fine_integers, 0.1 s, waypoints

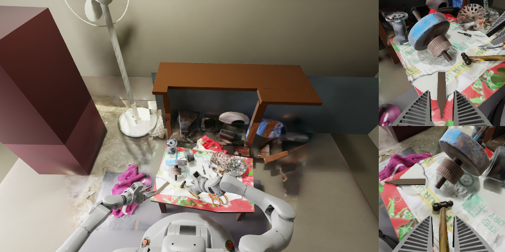R 484 -2 106, 39 42 -82, 74 -68 0, 36. L 448 241 98, 55 -50 -67, -67 -75 0, 41. Camera -87 -20 1337, 66 3 -75, 4 -100 0
48436,-242,10643,-25500,-11153,-8001,3627,44760,24073,9763,24530,-9353,10975,4082

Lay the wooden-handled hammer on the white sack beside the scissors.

47556,-1511,11436,-25316,-11057,-8449,3817,44678,24103,9667,24529,-9324,10976,4163
